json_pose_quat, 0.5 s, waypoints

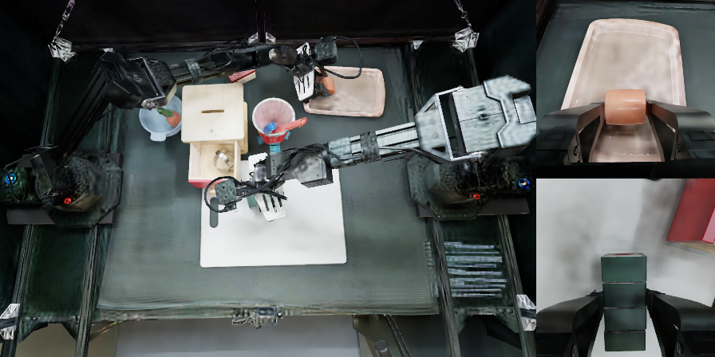R -36 0 40, -5 15 -99, 97 25 -1, 36. L 273 -180 31, 0 -76 -65, -100 -2 2, 40. Camera -185 -16 793, 25 1 -97, -2 -100 -1
{"right": {"position": [-0.036, 0.000, 0.040], "rotation": [0.066, -0.613, -0.786, -0.044], "gripper": 0.036}, "left": {"position": [0.273, -0.180, 0.031], "rotation": [0.297, 0.651, -0.635, 0.291], "gripper": 0.040}}

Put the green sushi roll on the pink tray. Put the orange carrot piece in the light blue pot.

{"right": {"position": [-0.022, -0.079, 0.132], "rotation": [0.075, -0.612, -0.786, -0.055], "gripper": 0.028}, "left": {"position": [0.259, -0.091, 0.117], "rotation": [0.273, 0.660, -0.645, 0.272], "gripper": 0.029}}
